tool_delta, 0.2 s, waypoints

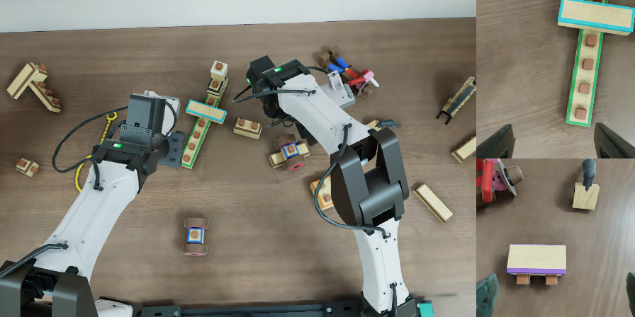R 199 801 401, 67 71 21, 31 0 -95, 85. L -152 775 329, 7 87 49, 99 2 -17, 53. Camera 896, 0 94 35, 100 0 0

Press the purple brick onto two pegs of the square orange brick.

R487488508500500502501 L521484482493505510499
